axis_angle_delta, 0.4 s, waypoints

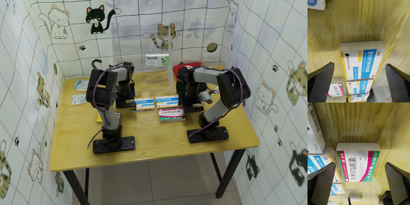R 146 -132 46, -1 0 -100, -100 -1 1, 86. L 229 120 51, 14 0 -99, 99 1 14, 87. Camera -692 134 1069, 66 -9 -74, -13 -99 0

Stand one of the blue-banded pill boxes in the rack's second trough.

right position: 0.0 0.0 -1.0; rotation: 0.08 -0.16 -0.98 1.3; gripper: 8.7
left position: 0.1 0.2 -1.0; rotation: 0.09 0.90 -0.42 1.3; gripper: 8.7
